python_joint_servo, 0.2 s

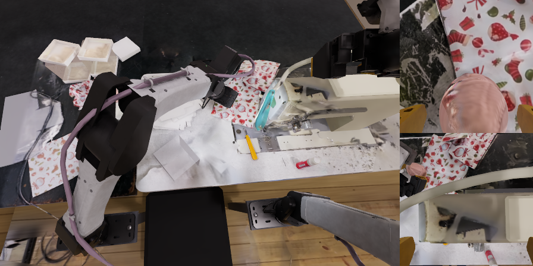R joints -13 78 98 -84 -6 -10, 277 -314 321, 47 0 -88, -1 -100 -1, 94. L joints -45 136 107 -29 -4 -6, 424 -127 45, 43 -31 -85, -60 -80 -1, 77. Camera 53 3 568, 38 -7 -92, -8 -100 4
right.servo_j([-0.219, 1.354, 1.716, -1.463, -0.097, -0.180])
right.gripper.move(0.094)
left.servo_j([-0.779, 2.375, 1.873, -0.511, -0.068, -0.107])
left.gripper.move(0.077)

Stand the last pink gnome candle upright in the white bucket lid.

left.servo_j([-0.777, 2.396, 1.878, -0.477, -0.069, -0.107])
